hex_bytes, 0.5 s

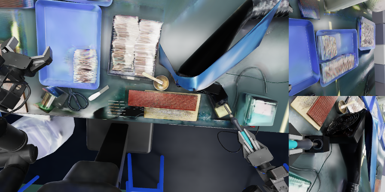R 404 636 -323, -37 59 72, 88 -1 47, 17. L -361 604 36, 22 59 77, 96 -2 -27, 107. Camera 797, 1 97 -25, 100 -1 0

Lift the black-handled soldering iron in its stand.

7B17FA89180486A81AFFF800800800800800800000
